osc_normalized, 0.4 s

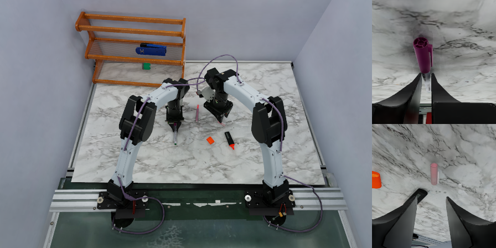R 355 -132 62, 0 0 -100, 77 -64 0, 39. L 321 93 13, -13 -1 -99, 3 -100 0, 11. Camera -171 52 941, 49 -1 -87, -1 -100 1

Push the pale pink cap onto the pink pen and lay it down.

[0.011, -0.007, -0.187, 0.000, -0.001, -0.001, 0.08, 0.008, -0.003, 0.025, 0.000, 0.000, 0.000, 0.20]
